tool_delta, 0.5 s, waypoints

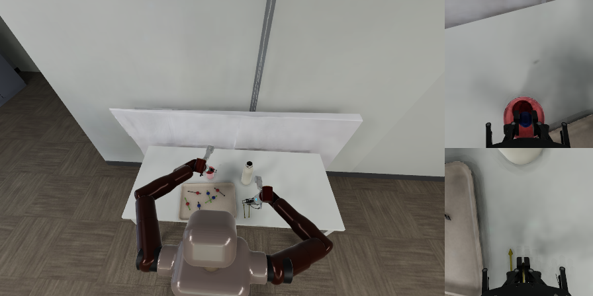R 187 1200 516, -26 94 21, 96 27 -1, 3. L -75 1135 737, 17 87 47, 94 0 -33, 20. Camera 1232, 1 77 63, 100 -1 0

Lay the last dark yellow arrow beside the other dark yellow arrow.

R500501509500500498497 L492499513501499499487
